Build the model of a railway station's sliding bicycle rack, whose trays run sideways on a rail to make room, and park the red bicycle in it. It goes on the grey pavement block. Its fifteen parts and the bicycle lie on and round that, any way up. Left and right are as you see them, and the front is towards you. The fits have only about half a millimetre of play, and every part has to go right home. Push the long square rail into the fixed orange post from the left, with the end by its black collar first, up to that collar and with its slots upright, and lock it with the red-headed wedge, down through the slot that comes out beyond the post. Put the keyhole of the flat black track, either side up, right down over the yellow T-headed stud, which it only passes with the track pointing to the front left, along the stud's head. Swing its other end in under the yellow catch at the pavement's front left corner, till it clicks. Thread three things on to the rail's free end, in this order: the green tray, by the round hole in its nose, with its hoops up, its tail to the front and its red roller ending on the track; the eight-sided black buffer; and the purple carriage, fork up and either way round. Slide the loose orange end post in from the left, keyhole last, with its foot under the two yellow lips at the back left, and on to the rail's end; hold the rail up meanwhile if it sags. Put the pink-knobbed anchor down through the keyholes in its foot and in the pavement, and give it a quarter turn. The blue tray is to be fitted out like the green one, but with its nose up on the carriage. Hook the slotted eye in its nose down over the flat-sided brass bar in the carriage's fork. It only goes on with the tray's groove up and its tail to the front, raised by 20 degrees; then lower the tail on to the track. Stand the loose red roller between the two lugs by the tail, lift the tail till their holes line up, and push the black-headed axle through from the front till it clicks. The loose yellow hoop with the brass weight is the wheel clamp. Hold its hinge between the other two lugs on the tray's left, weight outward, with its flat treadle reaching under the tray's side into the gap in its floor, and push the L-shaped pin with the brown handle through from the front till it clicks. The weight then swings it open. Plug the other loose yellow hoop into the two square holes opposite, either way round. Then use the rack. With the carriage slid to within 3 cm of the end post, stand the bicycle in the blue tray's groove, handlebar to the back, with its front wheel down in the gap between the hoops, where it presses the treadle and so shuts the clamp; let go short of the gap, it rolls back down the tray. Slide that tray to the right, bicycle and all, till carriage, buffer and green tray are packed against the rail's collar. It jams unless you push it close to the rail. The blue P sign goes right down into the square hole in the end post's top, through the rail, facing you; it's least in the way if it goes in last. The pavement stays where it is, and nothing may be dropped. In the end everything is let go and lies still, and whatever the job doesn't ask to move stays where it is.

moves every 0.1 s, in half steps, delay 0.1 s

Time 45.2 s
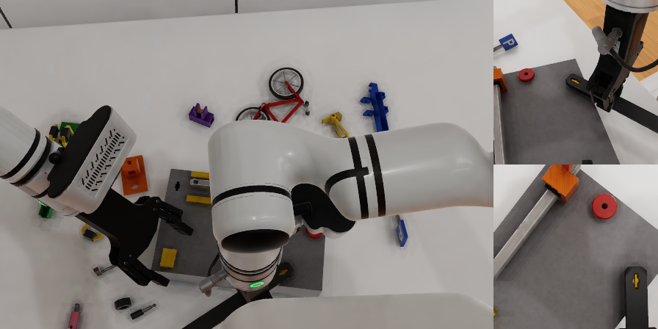C565 R498677285500600499554499416020e549583290 L475667295559577476462501408062e430561283

R500502500
R500504500
R500506500
R500506500
R500506500
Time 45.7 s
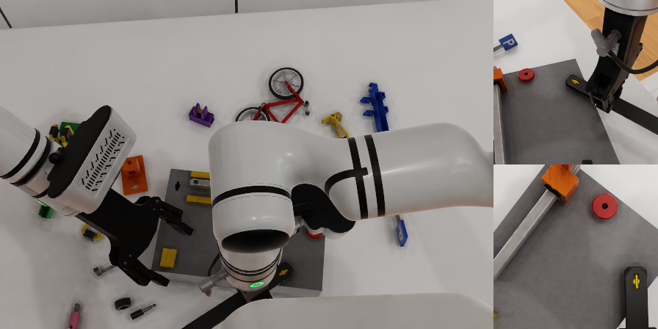C565 R498678285500600499554499416020e549583290 L475667295559577476462501408062e430561283

R500508500
R500506500
Re500490504
Re500490504
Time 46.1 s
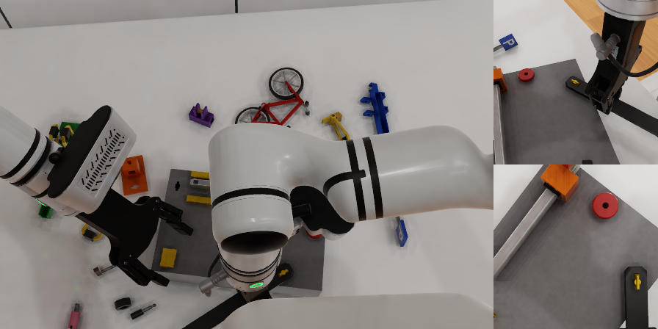C565 R498678285500600499554499416020e549583290 L475667295559577476462501408062e430561283

hold
hold
hold
R498500502500506500490
R497500506500514500490
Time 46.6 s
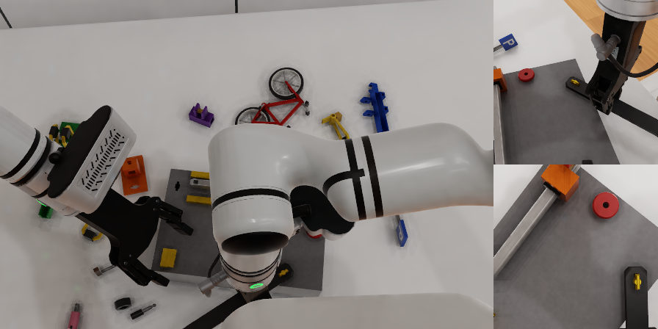C565 R498678285500600499553499415020e549582291 L475667295559577476462501408062e430561283

R495500508500516500490
R495500506500516500490
R498500504502510500490
hold
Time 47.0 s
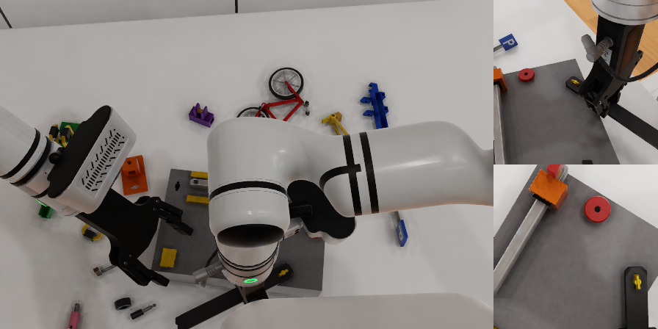C565 R497678287500600500543500410020e548582290 L475667295559577476462501408062e430561283

hold
hold
hold
R497500506500514500490
R495500512498528500490
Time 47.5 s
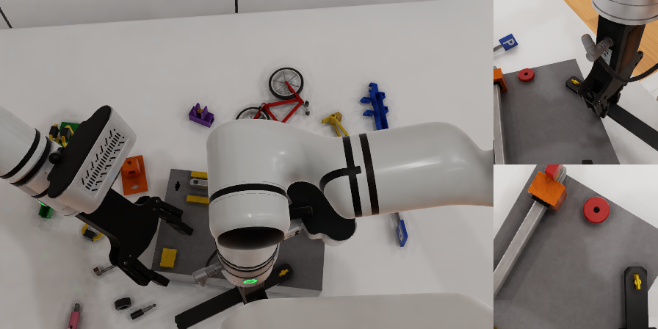C565 R497678287500600500540500408020e548582290 L475667295559577476462501408062e430561283

R497500508498518500490
R497500508500518500490
R497500512500526500490
R497500508500520500490
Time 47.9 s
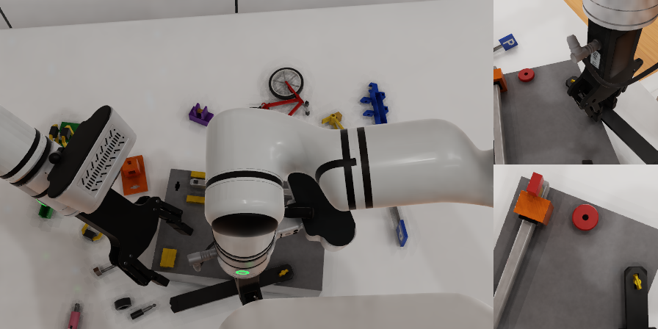C565 R496678289500600500523500403020e548582290 L475667295559577476462501408062e430561283

R499500510500520500490
R499500512500526500490e496488504
R499500508500520500490e495486506
R500500504500506500490
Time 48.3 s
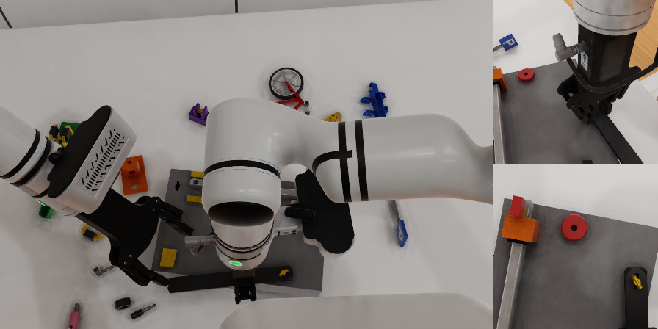C565 R496678291500600500508500400020e547582290 L475667295559577476462501408062e430561283

hold
hold
hold
R499500506500512500490
R499500512500524500490
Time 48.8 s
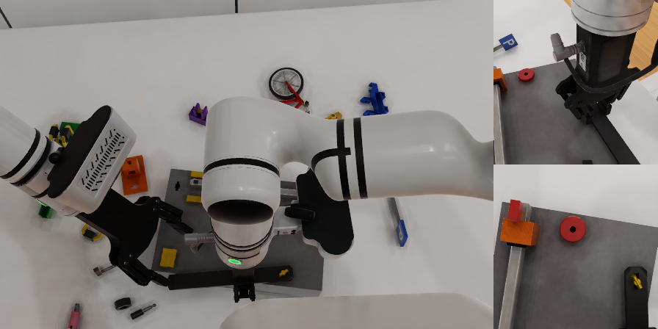C565 R496678291500600500506500400020e547581291 L475667295559577476462501408062e430561283

R501500510500522500490
R501500508500516500490
R499500506500516500490
R501500506500516500490
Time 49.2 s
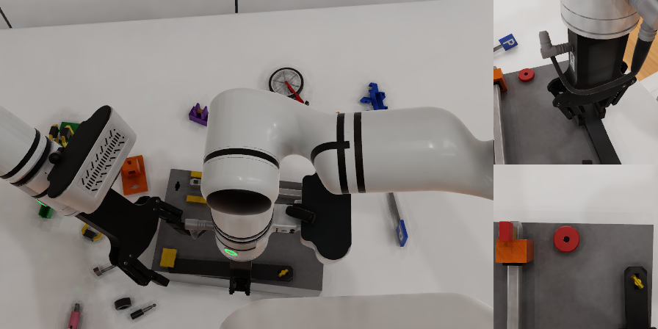C565 R496678294500600500490500400020e547581291 L475667295559577476462501408062e430561283

R500500504500508500490
Re498492502
hold
hold
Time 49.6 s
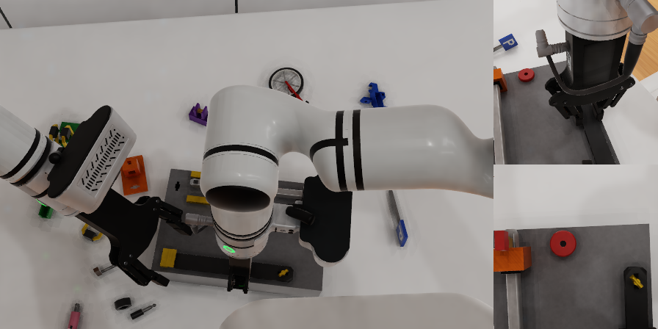C565 R496679294500600500487500401019e547581291 L475667295559577476462501408062e430561283

hold
hold
R500500502500502500514
R500500502500502500508
R500500502500500500505
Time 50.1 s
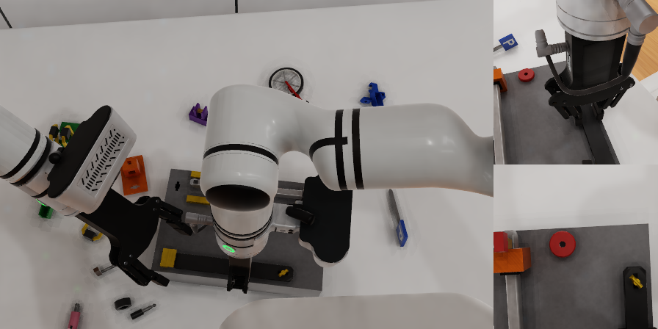C565 R496679294500600500486500401027e547580291 L475667295559577476462501408062e430561283

hold
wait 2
R500468498
R500436498
R509442507502514500500
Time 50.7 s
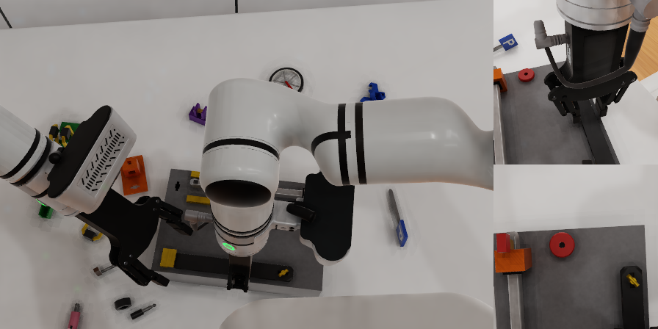C565 R496672294500600500486499401027e548578292 L475667295559577476462501408062e430561283

R519464514502530500500
R525482515500534500500
R525490515498536500500
R525492515498536500500
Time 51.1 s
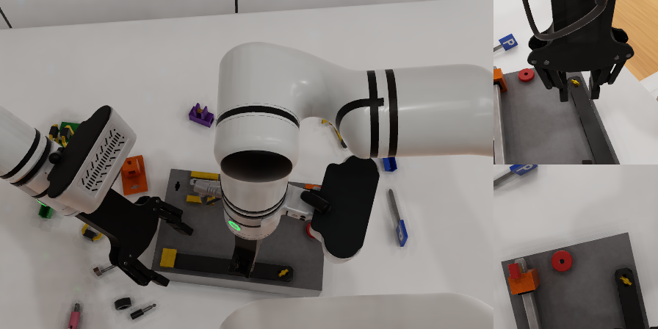C565 R499667296499600501466500406027e551575294 L475667295559577476462501408062e430561283

R523492514500538500500
R525494513500538500506
R525494515500536500506
R524494517498536498505
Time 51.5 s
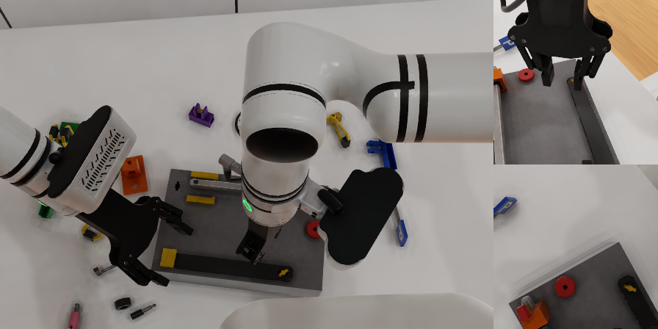C565 R504666300499600501439500421031e556574295 L475667295559577476462501408062e430561283

R525494515498536498500
R525494515500538500500
R525494513500538500500
R525494515500536500500
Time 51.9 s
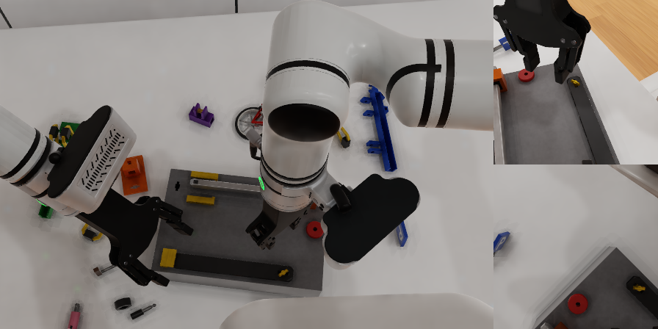C565 R508664302500600500422500438033e560574296 L475667295559577476462501408062e430561283

R525492515500536500500
R525492515500538500500
R525494515500536500500
R525494515500536500500
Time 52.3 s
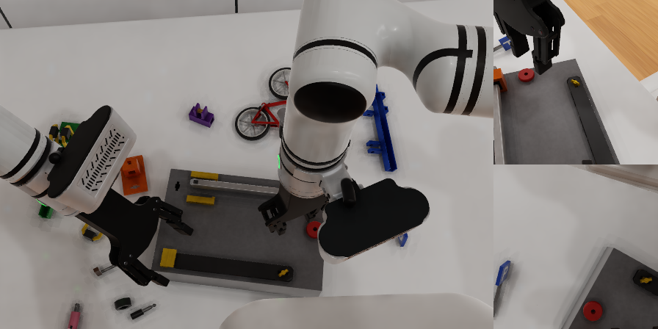C565 R512663305500600501408500462033e564574296 L475667295559577476462501408062e430561283

R525494515500538500500
R515496510498522500500
R515498508498518498500
R515496508500524500500
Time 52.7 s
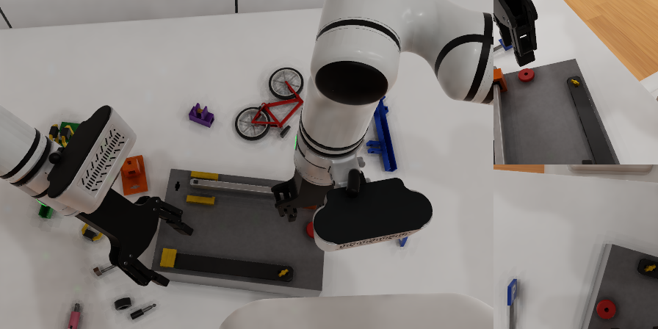C565 R516662308500600500402500482033e567573296 L475667295559577476462501408062e430561283

R515496508500522500500
R512498505500512500500
R510498505500512500500
R514498505500518500500
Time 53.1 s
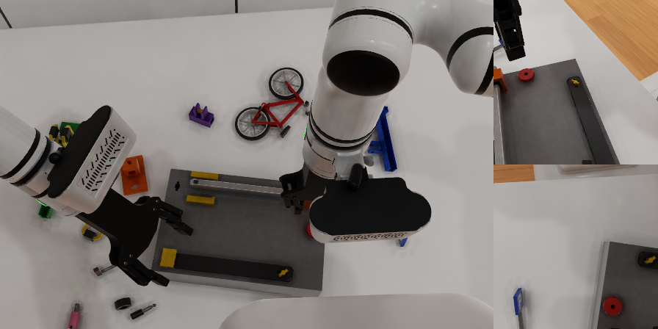C565 R518661309500600501400500495033e569573296 L475667295559577476462501408062e430561283

R515498508500520500500
R514498505498518498500
R508500503498510498500
hold
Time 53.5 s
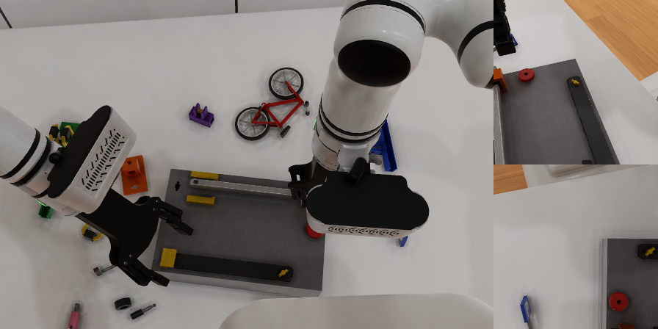C565 R521660311500600500400500507033e571573296 L475667295559577476462501408062e430561283

hold
hold
R497528490500494500500
R498550482502490500500
R500548480500492500500
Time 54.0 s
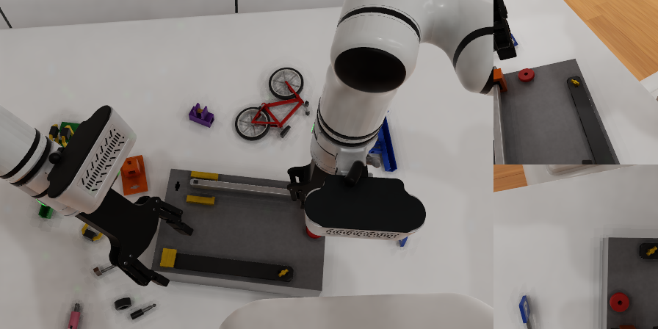C565 R520665309501600501400501504033e570575295 L475667295559577476462501408062e430561283

R499540486498496502500
R499536492500496502500
R503534492
R501522494
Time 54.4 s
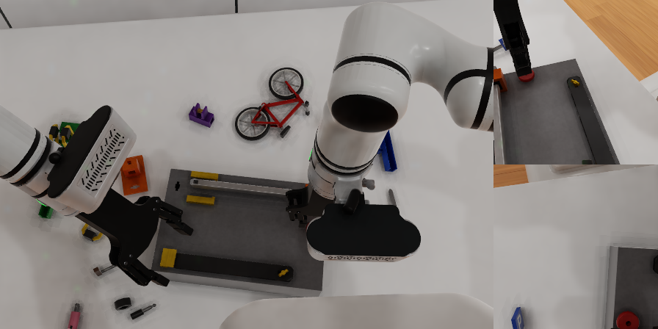C565 R520671308500600501400500502033e571579294 L475667295559577476462501408062e430561283

R500518496
R500518498
R502518498
R502518498
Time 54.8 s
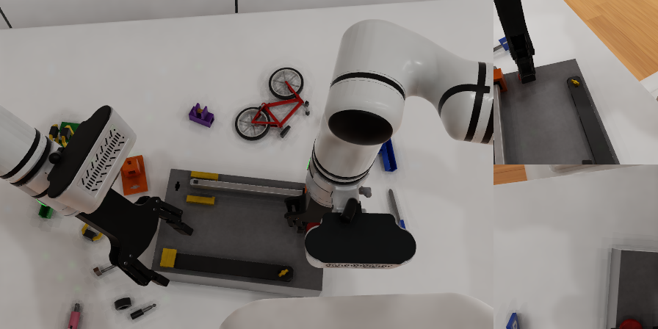C565 R520675307500600501400500501033e570582293 L475667295559577476462501408062e430561283

R502516498
R500514498500498500495
R500512500500498500495
R502508498500500500469
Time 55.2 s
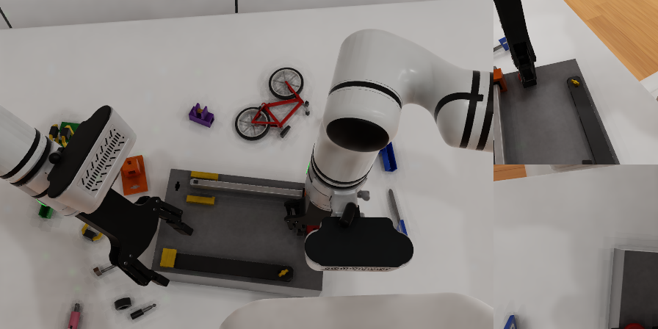C565 R520678307500600501400500501029e570583292 L475667295559577476462501408062e430561283

R502504498500500498471
R502502498498500500478
R502502498498500500478
R502502498500500500478
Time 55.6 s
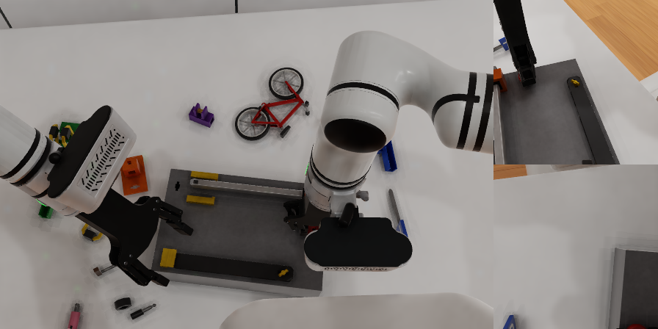C565 R520678307500600501400500500023e570583292 L475667295559577476462501408062e430561283

hold
hold
hold
hold
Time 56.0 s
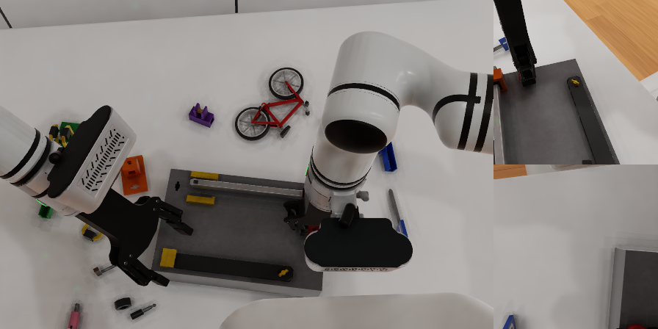C565 R520678307500600501400500500023e571582293 L475667295559577476462501408062e430561283

R512474501
R524448502
R547450513
R563464515
R571474513
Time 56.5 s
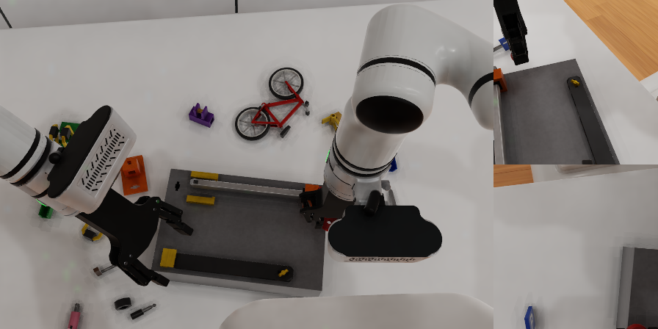C565 R528670308500600501400500500023e578578293 L475667295559577476462501408062e430561283

R569484515
R572492520500498500490
R568494519
R558516522
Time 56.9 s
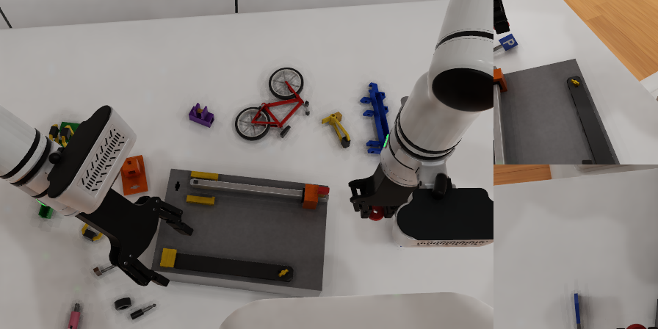C565 R542667311500600500400500499023e589576290 L475667295559577476462501408062e430561283

R548540525500498500490
R542544522
R499544512500500500490
R464548502
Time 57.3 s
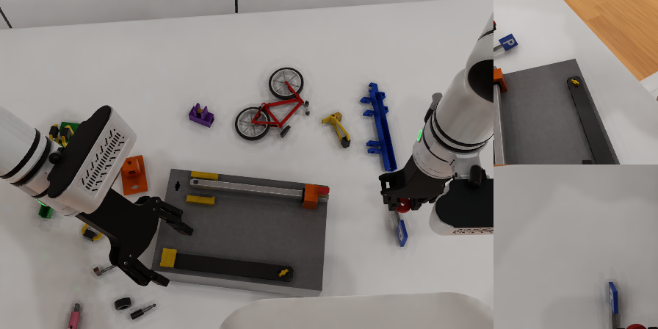C565 R549674315500600500400500498023e592578288 L475667295559577476462501408062e430561283

R450544499500496502490
R468528501
R476522502
R478522502
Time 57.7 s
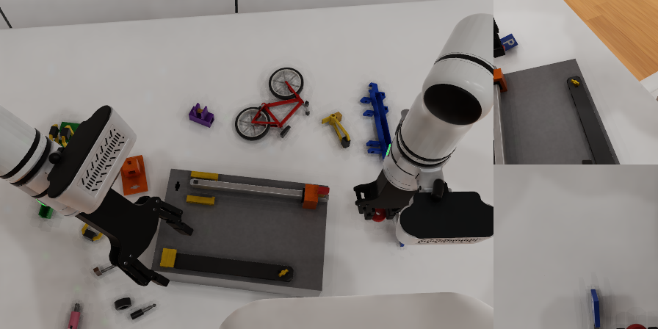C565 R543682315500600500400500497023e586583289 L475667295559577476462501408062e430561283

R476522502
R482518502
R486512501
R490506501
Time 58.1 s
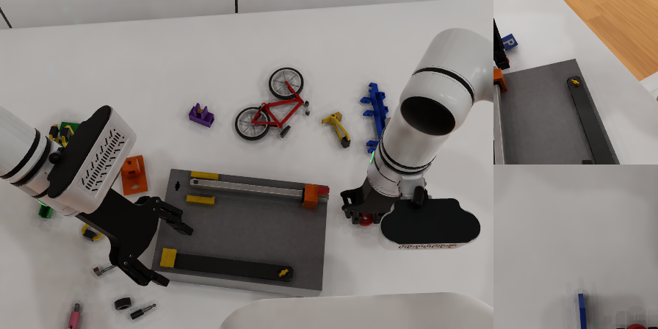C565 R539687315500600500400500497023e582585289 L475667295559577476462501408062e430561283

R494506503
R498510504
R498514502
R498514502
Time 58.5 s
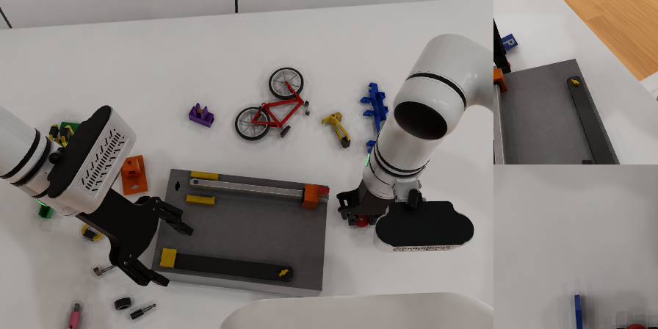C565 R538689315500600500400500497023e581587289 L475667295559577476462501408062e430561283

R498510500
R498504500
hold
hold
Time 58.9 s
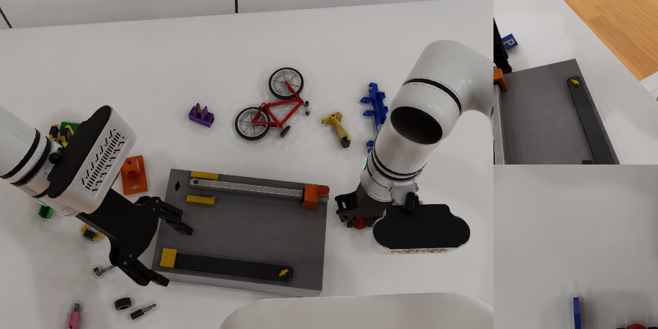C565 R538690315500600500400500497023e580587288 L475667295559577476462501408062e430560283

hold
R500500502500500500514 L487502509495488508500
R500500500500500500511 L472504519492474515500
R500470500500500500508 L465502527492470519500
R500440498 L465500527490470519500
R504454504 L480500516495484510500
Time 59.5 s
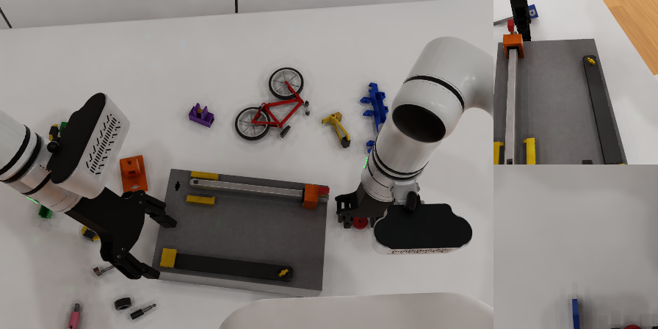C565 R538687314500600500400500497032e582586288 L470668298555582481479491403062e430557283

R514460522505502509500 L480500514497484508500
R523450533506504517500 L474502517495476512500
R529458533507504513500 L476502518497480512500
R494476536508506519500 L476500520497478512461
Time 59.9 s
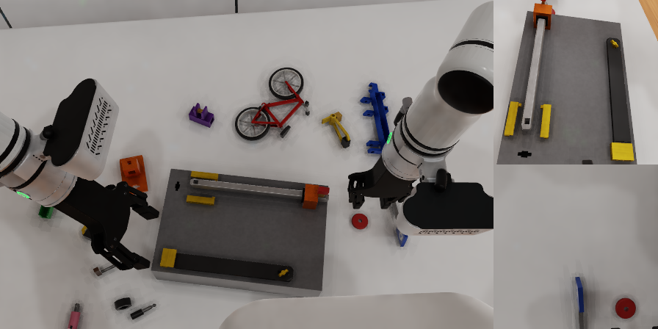C565 R541677318493600503400493498032e589581288 L466669301551585485494487401062e431555283

R463484542511508531500 L470500521493472513461
R449488545511508531500 L465502525494470516473
R448492539509508529500 L469502523497472514491
R451494527508506523500 L480500516497480510500
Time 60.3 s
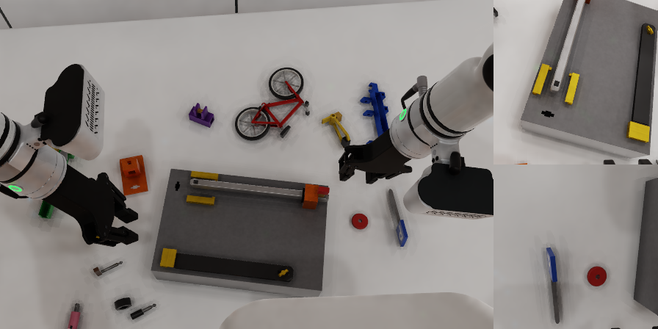C565 R533674327473596511404473500032e595582285 L460669305545589491515482403023e432552283

R453494523506506521500 L478500516497480508500
R441490528508506523500 L476502518497476510500
R447490525506506523500 L476502516497478510500
R447488523506504523500 L478500518497478508500
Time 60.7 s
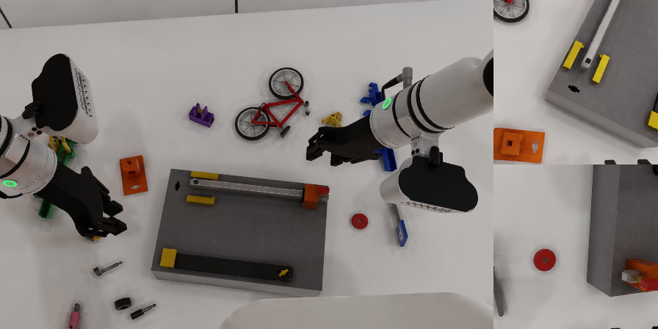C565 R520672333457588518410456502032e594587282 L455670308539592496534481408022e433550283

R443484528507506525500 L474500519497474510500
R447484523506504523500 L476500516499480508500
R450482519504504522500 L480500516499480508500
R441476524505506527500 L474502517499472510500
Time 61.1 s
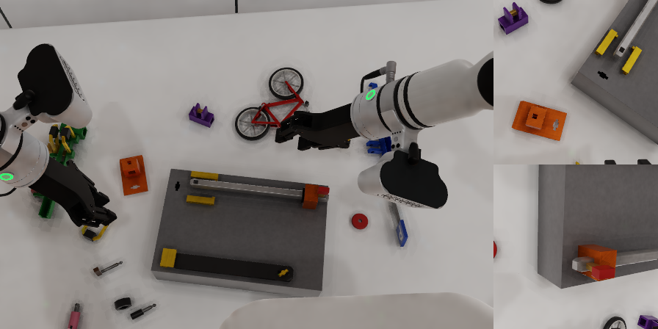C565 R511669337445580523418443502032e592591281 L451670311535594499548482414022e434549284

R448478521506504523500 L478502516499478508500
R448482517504504522500 L478500514499480506500
R440478518504504524500 L476502518499476508500
R442478514504506522500 L478502516499478506500
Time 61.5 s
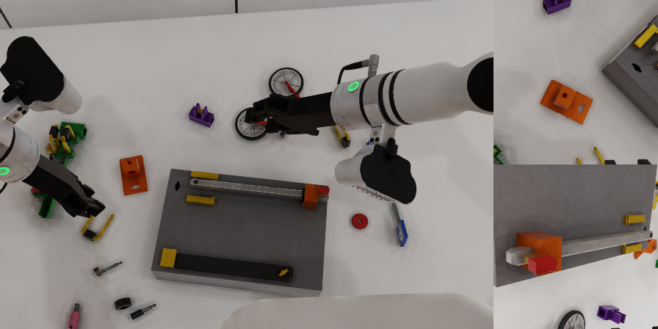C565 R498663342431567528430428501032e588597278 L445671315528596505566485426022e435547284

R438484512504504522500 L480502514501480506500e498496498
R433488511504502522500 L476502514501476506500
R429490509502504522500 L478500516501476506500
R425496504502504518500 L476500518501476506500
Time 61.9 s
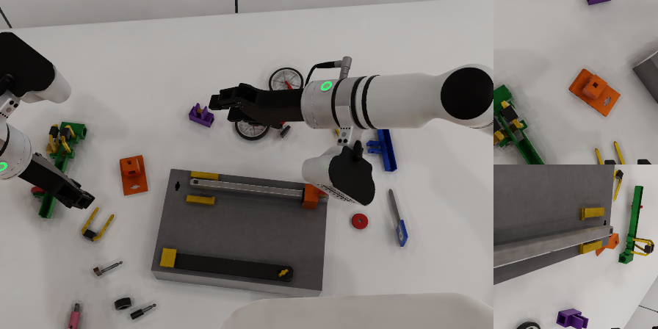C565 R485660345423555532442419499032e579602276 L441671318523597509578488438022e436547284

R426506500501502514500 L476502516501476506500
R428508499501500512500 L479504512499478506500
R454502499499502508500 L489502507500488504500
R480500496 L484502514502482504500
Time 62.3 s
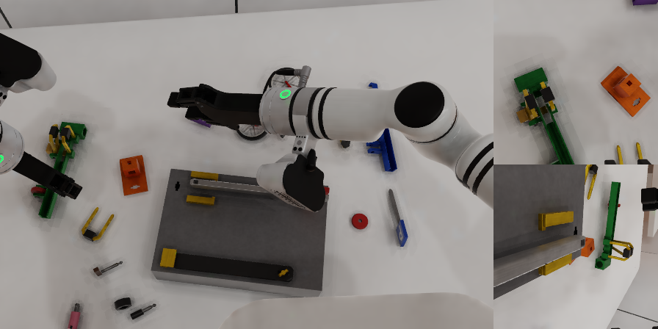C565 R473662345419548533449414500032e570605275 L437672320518598512586491450022e437546284

L472502521504468504500
L468502521503468506500
L474502515503474506500
Re505490511 L483502512504480504500
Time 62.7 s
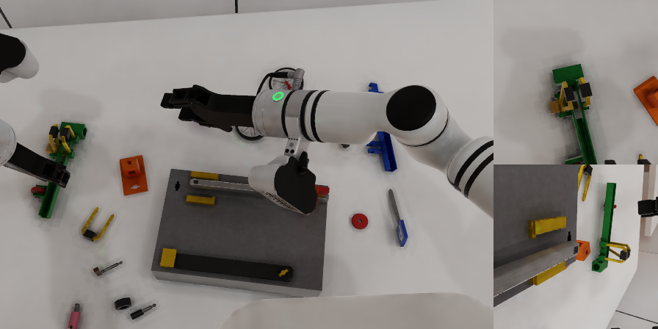C565 R472662345419548534449414500032e569605275 L432672324512598517594495468022e438547284

Re507490511 L489502507502488502500
R504498504 L489502505502490502500
L489502507502488502500
L487502509502486502500
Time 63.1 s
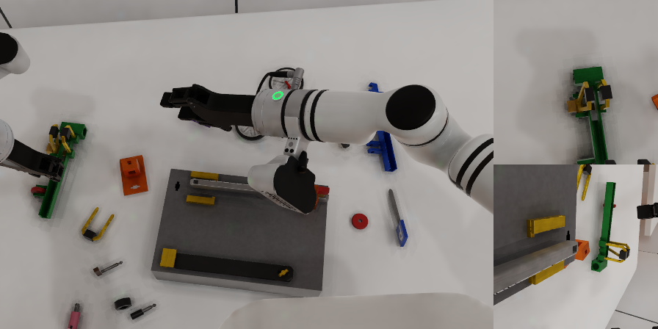C565 R472662345419548534449414500032e569605276 L429672326508598520597497478022e439547284

L489502509502488502500
L487500511502488502500
L491500509502490502500
L495500506
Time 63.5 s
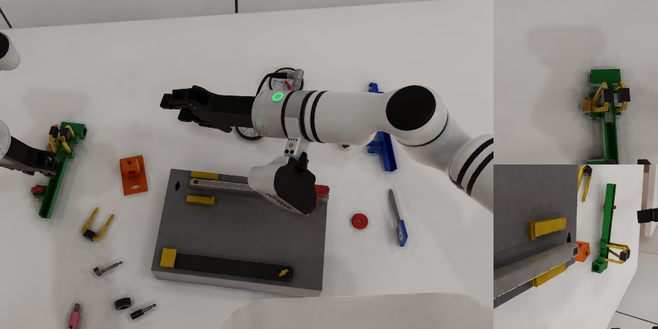C565 R472662345419548534449414500032e570605276 L426673327504598522599498487022e440548285

hold
hold
hold
L503524514
L505546527
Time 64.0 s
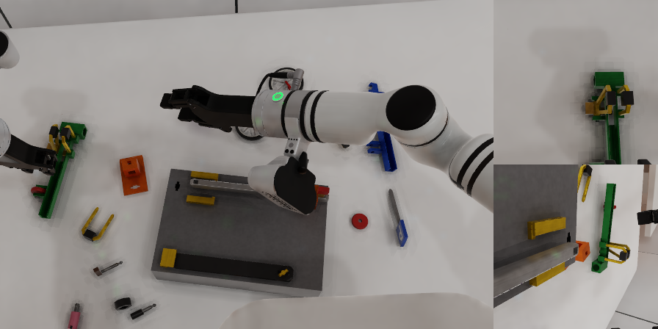C565 R472662345419548534449414500032e570604276 L426673329504597522599499488022e441549285

L506546521
L503540512
L501534512
L503532506
